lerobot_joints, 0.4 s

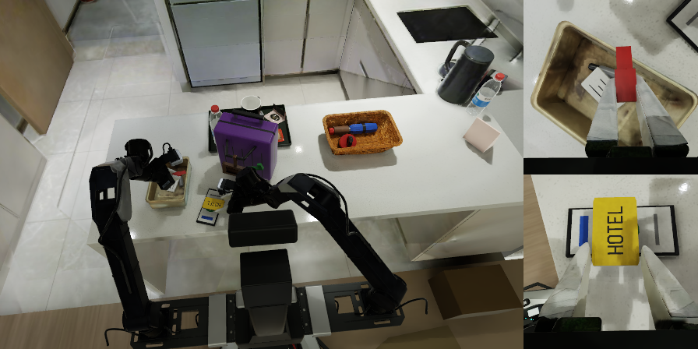R joints 45 144 -85 -19 20 -18, 366 130 55, 24 75 -61, 95 -32 -2, 45. L joints 2 125 -83 21 -24 61, 466 288 120, 40 -39 -83, -86 -48 -19, 17. Camera -155 9 1018, 55 -3 -83, -9 -100 -2
{"right_j1.pos": 45.1, "right_j2.pos": 144.4, "right_j3.pos": -84.9, "right_j4.pos": -19.1, "right_j5.pos": 19.5, "right_j6.pos": -18.4, "right_grip.pos": 45, "left_j1.pos": 2.2, "left_j2.pos": 124.9, "left_j3.pos": -83.4, "left_j4.pos": 20.5, "left_j5.pos": -23.6, "left_j6.pos": 61.3, "left_grip.pos": 17}

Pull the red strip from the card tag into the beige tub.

{"right_j1.pos": 45.9, "right_j2.pos": 148.8, "right_j3.pos": -95.5, "right_j4.pos": -11.8, "right_j5.pos": 16.2, "right_j6.pos": -17.4, "right_grip.pos": 0, "left_j1.pos": 5.1, "left_j2.pos": 131.3, "left_j3.pos": -78.4, "left_j4.pos": 6.1, "left_j5.pos": -20.8, "left_j6.pos": 59.3, "left_grip.pos": 0}
